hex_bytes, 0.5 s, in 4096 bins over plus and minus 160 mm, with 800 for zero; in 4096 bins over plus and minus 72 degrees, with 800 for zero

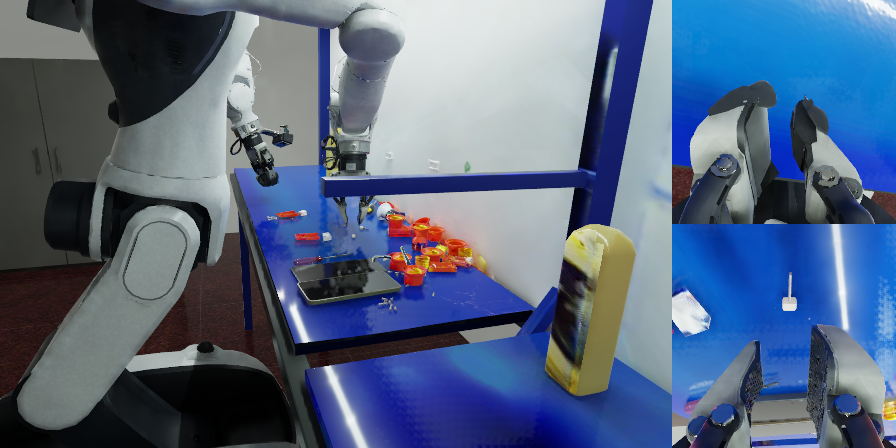R 40 285 961, 0 97 -23, 100 0 3, 23. L -184 262 1285, 40 92 0, 58 -25 -78, 8. Camera 324, 0 29 96, 100 -1 0

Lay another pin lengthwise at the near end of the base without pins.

87180792880E805837CFA800800800800800800EF3
